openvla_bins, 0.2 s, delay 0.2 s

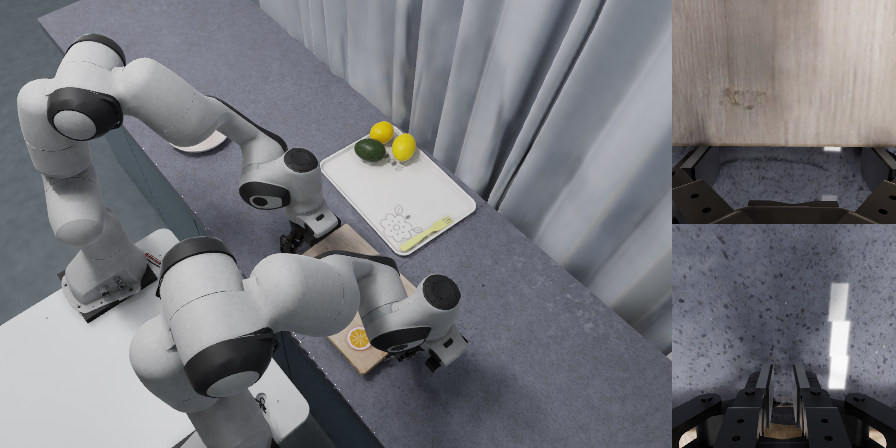R 172 281 1286, -4 50 87, -78 53 -34, 13. L -73 58 1463, 0 58 81, -76 53 -38, 84. Camera 1265, 0 -55 -83

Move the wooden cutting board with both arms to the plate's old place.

128 131 130 126 129 128 39 129 130 130 129 128 127 254
